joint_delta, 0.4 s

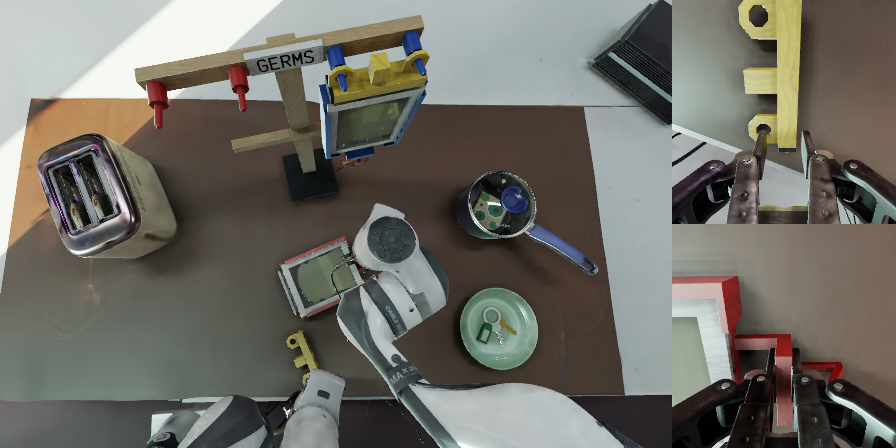R joints 37 18 -6 -116 2 133 8, 505 -87 22, -1 0 -100, 39 -92 -1, 12. L joints -59 -12 -7 -150 -1 139 -86, 200 36 46, 0 1 -100, 42 -91 -1, 34. Camera 470 4 763, 15 -2 -99, 0 -100 2

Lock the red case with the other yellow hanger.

R500500500500500500500488 L501517499500507520494499
